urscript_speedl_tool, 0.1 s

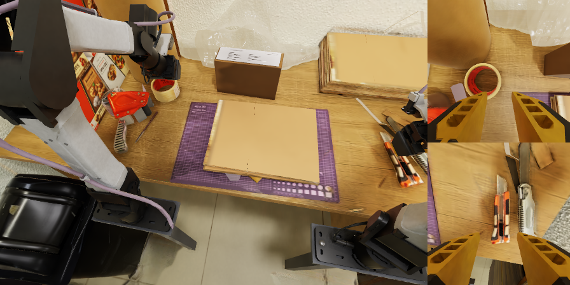R 438 506 259, -1 100 9, 100 1 7, 58. L -190 469 547, 8 85 53, 99 0 -14, 37. Camera 581, -8 85 52, 100 9 0

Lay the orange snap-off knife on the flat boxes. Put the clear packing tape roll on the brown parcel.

speedl(in_tool([-0.040, 0.005, 0.111, 0.02, 0.00, 0.10]), a=5) # right
rq_move(99) # right
speedl(in_tool([-0.002, -0.007, 0.130, 0.00, 0.00, 0.00]), a=5) # left
rq_move(157) # left
